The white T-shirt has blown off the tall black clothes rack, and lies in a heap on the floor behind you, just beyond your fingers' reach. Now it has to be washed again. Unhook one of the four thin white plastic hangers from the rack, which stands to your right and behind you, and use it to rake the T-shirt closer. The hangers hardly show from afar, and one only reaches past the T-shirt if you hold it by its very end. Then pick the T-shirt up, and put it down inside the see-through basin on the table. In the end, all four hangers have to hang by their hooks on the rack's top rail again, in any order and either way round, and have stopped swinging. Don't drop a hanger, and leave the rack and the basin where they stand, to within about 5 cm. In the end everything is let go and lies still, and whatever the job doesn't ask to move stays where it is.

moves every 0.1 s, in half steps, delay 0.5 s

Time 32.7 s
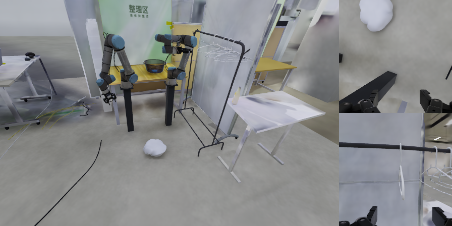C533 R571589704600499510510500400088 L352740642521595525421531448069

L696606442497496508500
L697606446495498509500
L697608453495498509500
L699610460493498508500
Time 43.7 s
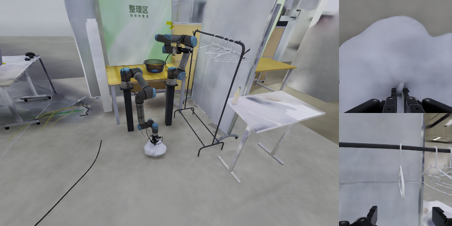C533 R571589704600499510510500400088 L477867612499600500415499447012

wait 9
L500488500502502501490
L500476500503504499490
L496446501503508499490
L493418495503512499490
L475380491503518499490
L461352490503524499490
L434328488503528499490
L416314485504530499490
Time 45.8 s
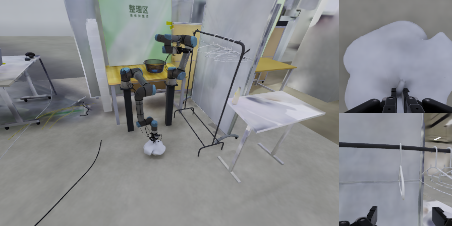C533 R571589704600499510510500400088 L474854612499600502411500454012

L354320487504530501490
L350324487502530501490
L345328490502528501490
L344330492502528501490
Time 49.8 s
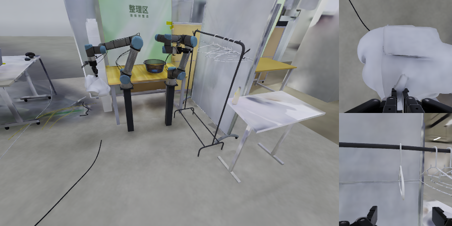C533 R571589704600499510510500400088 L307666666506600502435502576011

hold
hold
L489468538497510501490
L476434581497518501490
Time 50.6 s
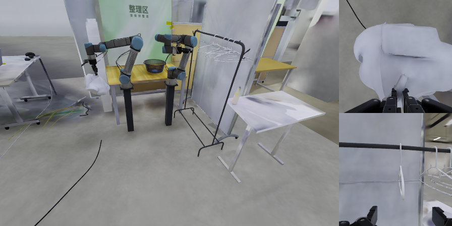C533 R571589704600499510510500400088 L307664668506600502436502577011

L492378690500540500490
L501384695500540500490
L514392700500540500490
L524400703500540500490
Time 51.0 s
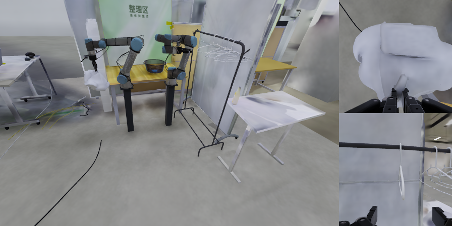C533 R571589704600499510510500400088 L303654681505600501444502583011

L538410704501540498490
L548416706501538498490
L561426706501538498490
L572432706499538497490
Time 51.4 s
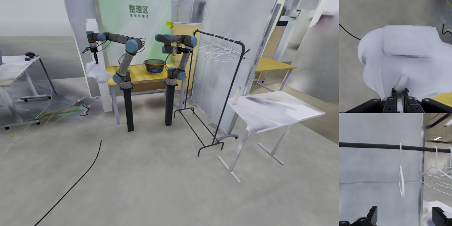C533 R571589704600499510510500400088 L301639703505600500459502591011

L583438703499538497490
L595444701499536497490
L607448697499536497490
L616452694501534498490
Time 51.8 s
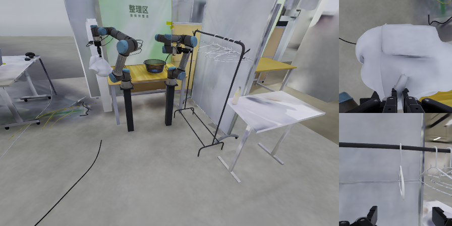C533 R571589704600499510510500400088 L304628728505600499474502597011

L627454687501534498490
L633458682501534498490
L641460677503532499490
L647462673503532499490
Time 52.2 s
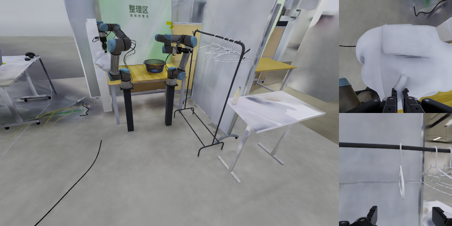C533 R571589704600499510510500400088 L313620752506600498489502599011

L655462669504530499490
L658462666506530500490
L664464661507530498490
L666464660509528499490
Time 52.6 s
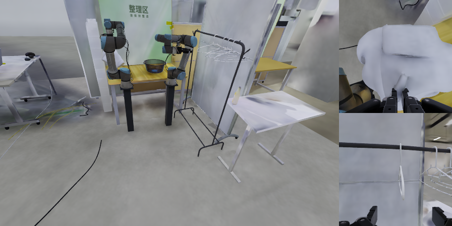C533 R571589704600499510510500400088 L327614775507600498504502600010

L669468657509528499490
L673470654511526500490
L675472653511526498490
L677474649513526498490
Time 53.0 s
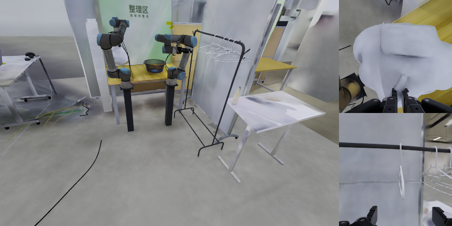C533 R571589704600499510510500400088 L345609796507600499516500599010

L679478648515526499490
L682482647516526497490
L682486645516526497490
L685490643518524498490
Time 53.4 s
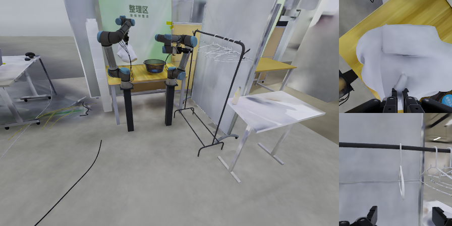C533 R571589704600499510510500400088 L365605815507600502528496596010

L686494640518524496490
L687498638518524496490
L674502625518522496490
L661506614518520496490
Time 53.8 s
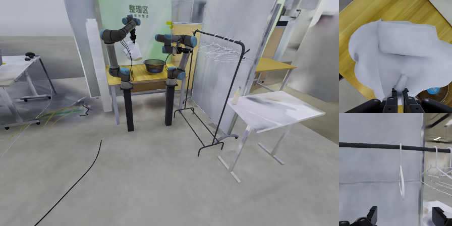C533 R571589704600499510510500400088 L386602832508599507538490592010

L633508591516516497490
L608508574511514498490
L579508553509510499490
L558506540507508498490
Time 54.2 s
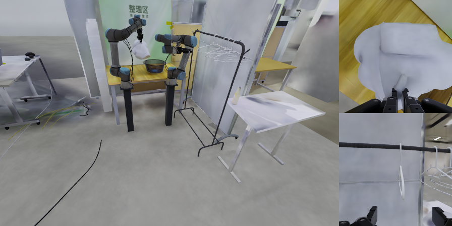C533 R571589704600499510510500400088 L408601849511599513547483587010

L538506526504506499490
L524504517
L514504509
L509502505
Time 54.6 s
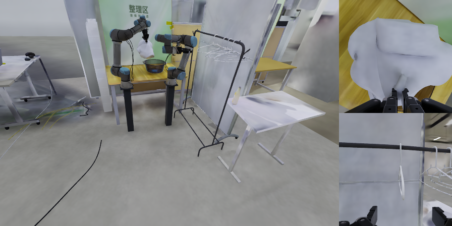C533 R571589704600499510510500400088 L424601861514597519553477582010

L505502504
L503502503
L501502503
hold
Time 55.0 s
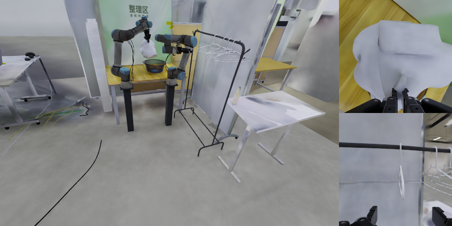C533 R571589704600499510510500400088 L429601864515597521555475580010

hold
hold
hold
hold
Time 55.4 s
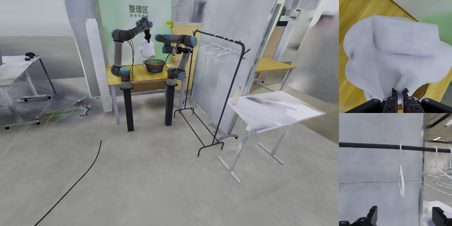C533 R571589704600499510510500400088 L430602865515597521555475580010

hold
hold
hold
hold
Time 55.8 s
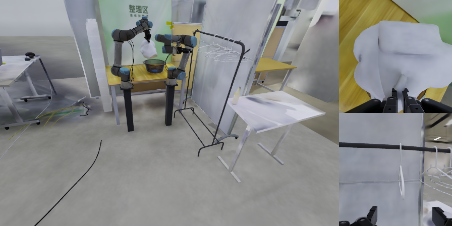C533 R571589704600499510510500400088 L430602865515597521555475580010

hold
hold
hold
hold
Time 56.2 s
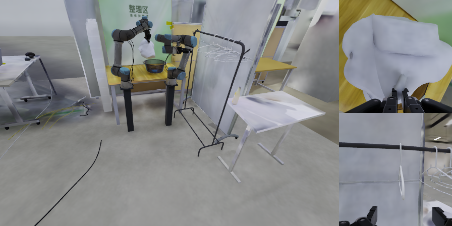C533 R571589704600499510510500400088 L430602865515597521555475580010

hold
hold
hold
hold
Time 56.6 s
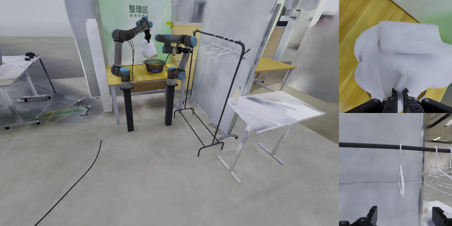C533 R571589704600499510510500400088 L430602865515597521555475580010

hold
hold
hold
hold
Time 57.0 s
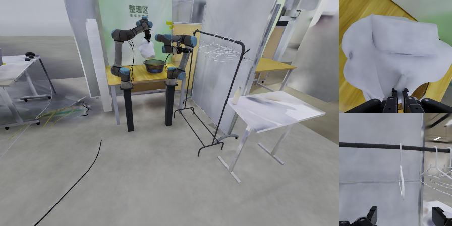C533 R571589704600499510510500400088 L430602865515597521555475580010

hold
hold
hold
hold
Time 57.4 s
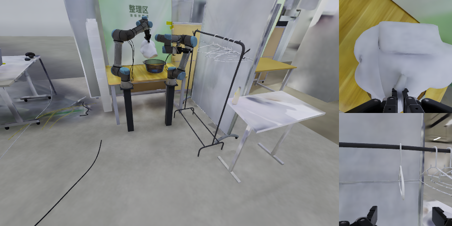C533 R571589704600499510510500400088 L430602865515597521555475580010

hold
hold
hold
hold
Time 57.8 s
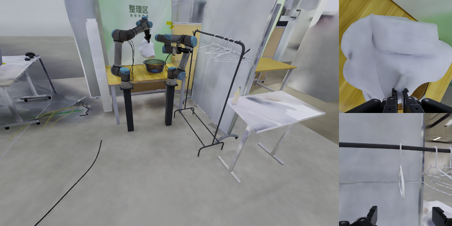C533 R571589704600499510510500400088 L430602865515597521555475580010

hold
hold
hold
hold
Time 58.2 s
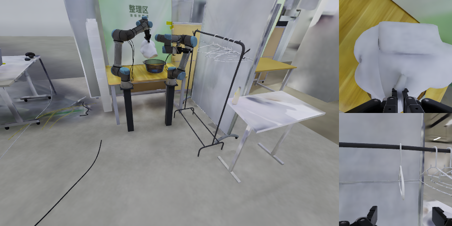C533 R571589704600499510510500400088 L430602865515597521555475580010

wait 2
L513506511
L526512524
L550522545
L572530566
L588542580500498500490
L598552590
L590572582
L577590570
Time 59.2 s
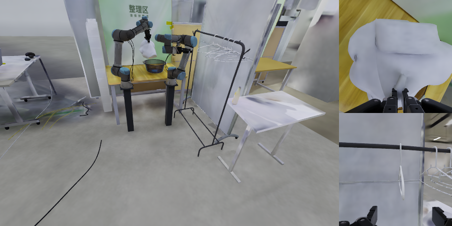C533 R571589704600499510510500400088 L431602866515597521555475580010

L555608549
L536622532
L519632517
L512638508
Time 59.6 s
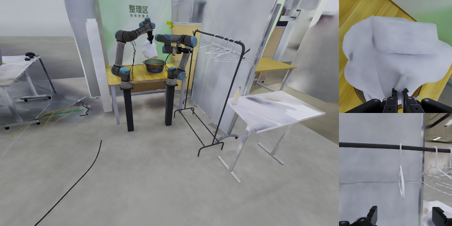C533 R571589704600499510510500400088 L440606875515597521555475580010

L505640504
L504638501
L503636499
L501634498
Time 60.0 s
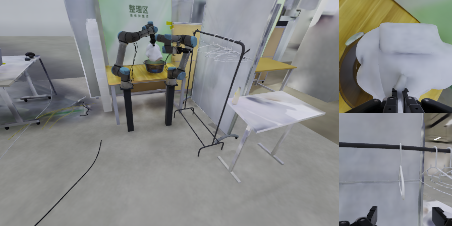C533 R571589704600499510510500400088 L448618881515597521554475580010

L501628498
L501624498
L500610500
L500594500
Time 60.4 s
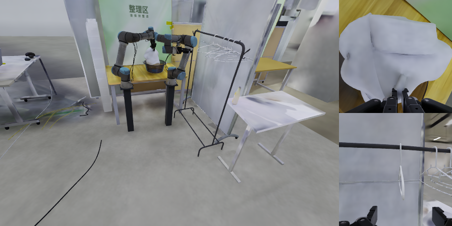C533 R571589704600499510510500400088 L449635882514597521554475580010

L502580501
L502570501
L502564501
L501562498
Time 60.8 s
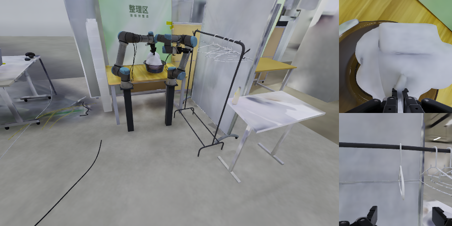C533 R571589704600499510510500400088 L448650882515597521554475580010

L501560498
L501558498
L500546500
L502532501
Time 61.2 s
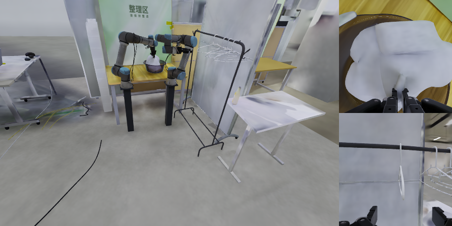C533 R571589704600499510510500400088 L448660882515597521554475580010

L502520501
L502512501
L501508498
L501506498
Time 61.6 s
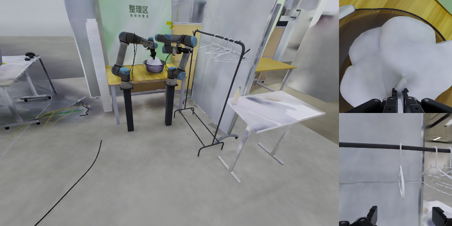C533 R571589704600499510510500400088 L448666882515597521554474580010

L501506498
hold
hold
hold
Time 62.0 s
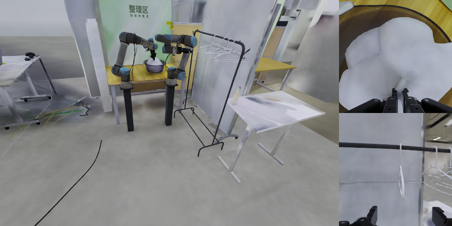C533 R571589704600499510510500400088 L448669882515597521554475580010

hold
L500498500502500501540
L499498502502500501540
L499498502503500499540
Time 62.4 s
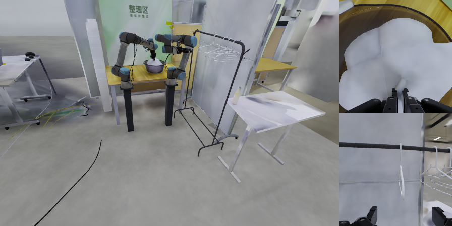C533 R571589704600499510510500400088 L448670882514597521554475580010

L499498502501500498540
L500498500501500498535
L500496500500500500519
L498480499500500500539
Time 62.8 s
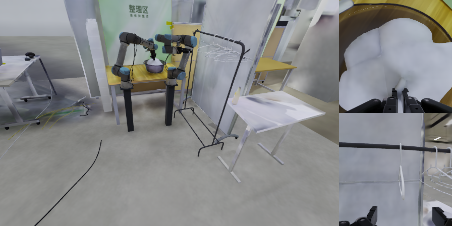C533 R571589704600499510510500400088 L449670882514597521554475580010

L498464499500500500538
L500430500500500500536
L499402502500500500536
L500374500500500500525
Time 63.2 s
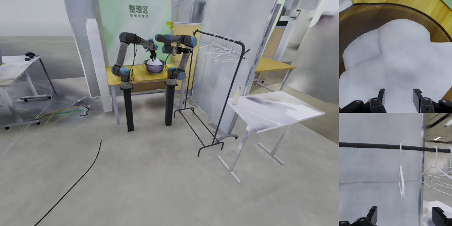C533 R571589704600499510510500400088 L449670882515597521554474580049

L500354500500500500509
L500350500
L498352499
L498374499
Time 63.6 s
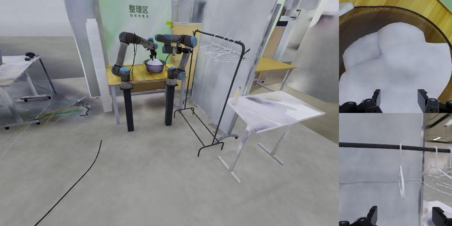C533 R571589704600499510510500400088 L449666882515597521554474580070

L498396499
L498430499
L500456500
L500476500
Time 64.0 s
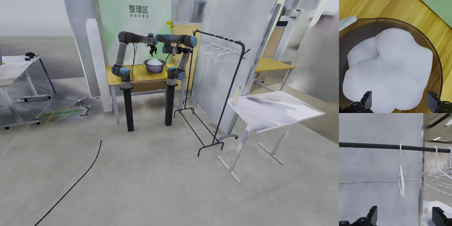C533 R571589704600499510510500400088 L449650882515597522554474580087

L500488500
L500494500
hold
hold
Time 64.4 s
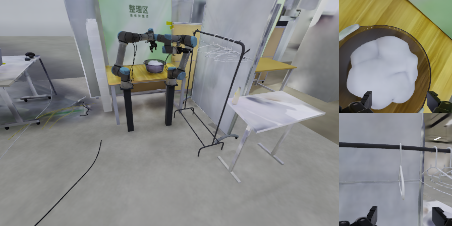C533 R571589704600499510510500400088 L449637882515597522554474580087

hold
hold
hold
hold
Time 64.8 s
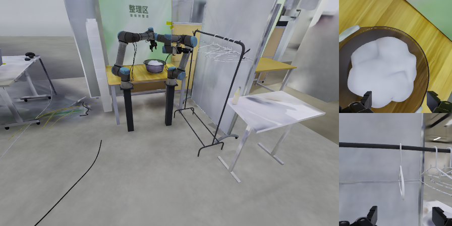C533 R571589704600499510510500400088 L449635882515597522554474580087

hold
hold
hold
hold
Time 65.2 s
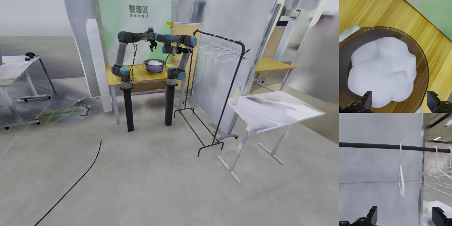C533 R571589704600499510510500400088 L449634882515597522554474580087

hold
hold
hold
hold
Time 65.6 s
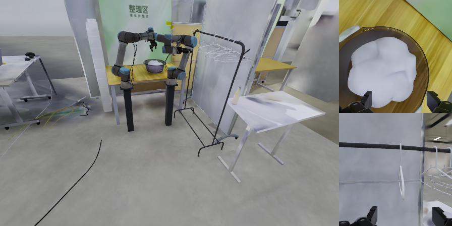C533 R571589704600499510510500400088 L449634882515597522554474580087

hold
hold
hold
hold
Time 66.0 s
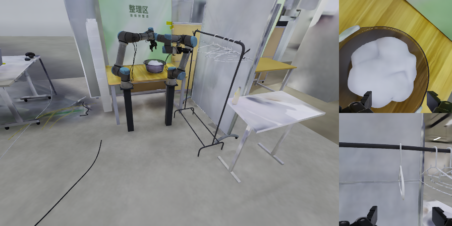C533 R571589704600499510510500400088 L449635882515597521554474580087

done
